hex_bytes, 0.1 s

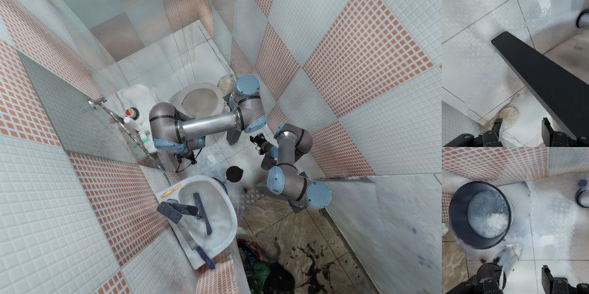R -202 1621 174, 21 96 -18, -38 25 89, 50. L 278 1773 378, -41 73 54, -89 -45 -6, 50. Camera 2267, 0 99 16, 100 0 0

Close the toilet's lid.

8398AC66E7EF83990A6EB8008008008008008006F1
